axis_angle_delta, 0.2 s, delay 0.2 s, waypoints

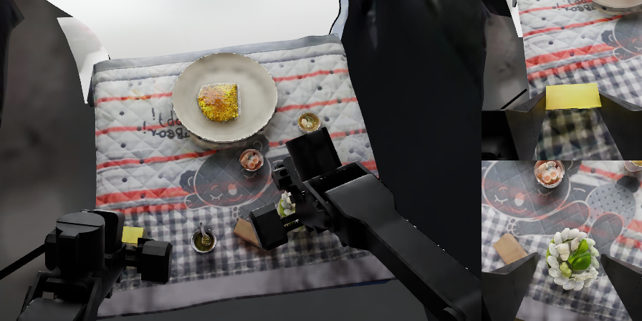R 390 -124 42, 32 11 -94, 31 -95 -1, 81. L 377 167 27, 64 -15 -76, -22 -98 1, 55. Camera 153 0 766, 42 -5 -91, -10 -100 0

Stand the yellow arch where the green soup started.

right position: 0.1 0.0 0.0; rotation: 0.03 -0.09 -1.00 0.8; gripper: 8.3
left position: 0.0 0.0 0.0; rotation: 0.38 0.79 0.48 0.2; gripper: 4.8
